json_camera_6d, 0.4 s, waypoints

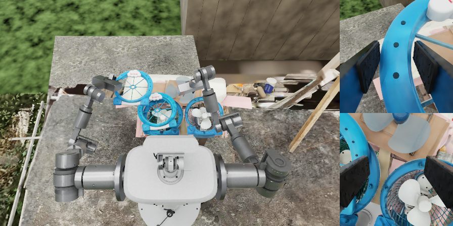R 120 -133 1366, -6 18 98, 95 -30 12, 64. L -358 -231 1415, 29 -33 90, 92 35 -17, 37. Camera 1410, 1 -46 -89
{"right": {"position": [0.120, -0.133, 1.366], "rotation": [-0.312, -0.937, 0.156, 0.948, -0.297, 0.116], "gripper": 0.064}, "left": {"position": [-0.358, -0.231, 1.415], "rotation": [0.259, -0.875, -0.408, 0.920, 0.353, -0.172], "gripper": 0.037}}

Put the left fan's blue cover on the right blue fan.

{"right": {"position": [0.023, -0.084, 1.446], "rotation": [-0.338, -0.922, 0.186, 0.938, -0.316, 0.140], "gripper": 0.062}, "left": {"position": [-0.358, -0.231, 1.415], "rotation": [0.259, -0.875, -0.408, 0.920, 0.352, -0.172], "gripper": 0.000}}
